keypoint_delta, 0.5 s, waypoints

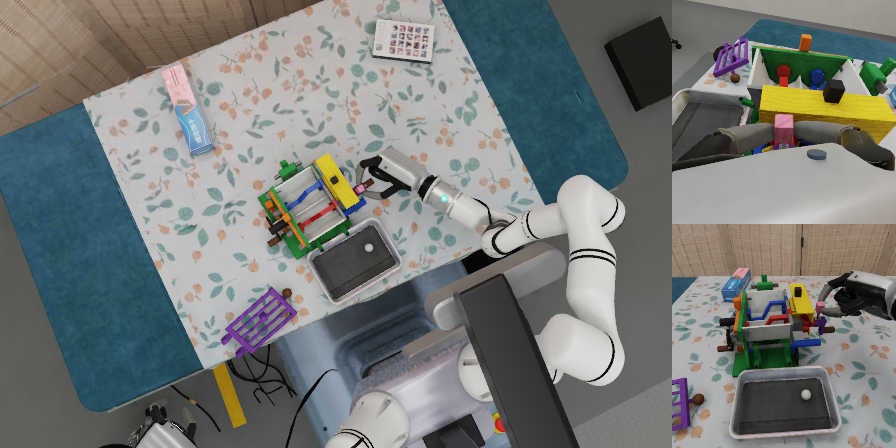R 57 1239 212, -81 34 -47, -53 -13 84, 12, tips -11 78 128, -9 116 134, -17 87 81, -34 86 77, -53 91 74. L -328 1231 -242, -9 79 60, -80 -42 43, 35, tips -5 66 135, -4 124 142, 7 85 85, 25 87 81, 44 93 78. Camera 1385, 0 99 11, 100 0 0

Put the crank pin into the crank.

R500509501494498509507501489t500500500i500500500m500500500 L500500500496498502503502498t500502500i500498500m500500500l500500500
